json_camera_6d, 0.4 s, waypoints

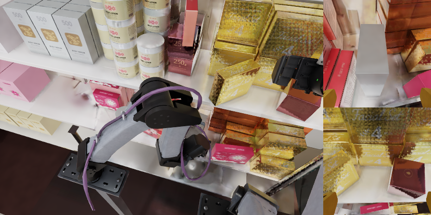R 333 -79 438, 26 -30 92, 95 23 -20, 93. L 138 116 786, 42 -28 86, 88 34 -32, 85. Camera 498, 0 -62 -78
{"right": {"position": [0.333, -0.079, 0.438], "rotation": [0.153, -0.924, -0.350, 0.953, 0.232, -0.197], "gripper": 0.093}, "left": {"position": [0.138, 0.116, 0.786], "rotation": [0.203, -0.896, -0.395, 0.885, 0.341, -0.318], "gripper": 0.085}}

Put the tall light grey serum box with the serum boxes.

{"right": {"position": [0.333, -0.079, 0.438], "rotation": [0.152, -0.924, -0.350, 0.953, 0.232, -0.197], "gripper": 0.093}, "left": {"position": [0.167, 0.093, 0.864], "rotation": [0.236, -0.890, -0.391, 0.893, 0.357, -0.274], "gripper": 0.085}}
